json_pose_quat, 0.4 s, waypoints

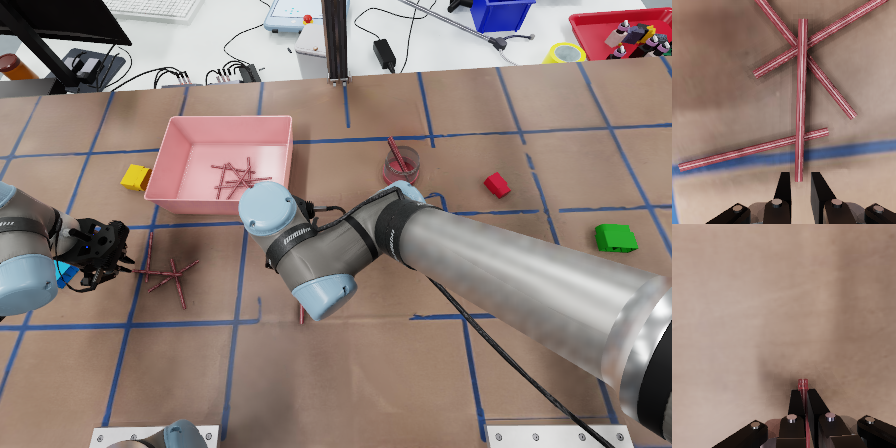R 419 93 19, 0 0 -100, 0 -100 0, 6. L 436 491 45, 0 0 -100, -99 12 0, 15. Camera 221 -17 704, 41 4 -91, -2 -100 -5
{"right": {"position": [0.419, 0.093, 0.019], "rotation": [0.000, 1.000, 0.001, 0.001], "gripper": 0.006}, "left": {"position": [0.436, 0.491, 0.045], "rotation": [0.000, 0.664, -0.748, 0.001], "gripper": 0.015}}

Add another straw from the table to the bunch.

{"right": {"position": [0.418, 0.093, 0.018], "rotation": [0.001, 1.000, 0.001, -0.003], "gripper": 0.021}, "left": {"position": [0.435, 0.491, 0.044], "rotation": [0.001, 0.663, -0.749, 0.001], "gripper": 0.016}}
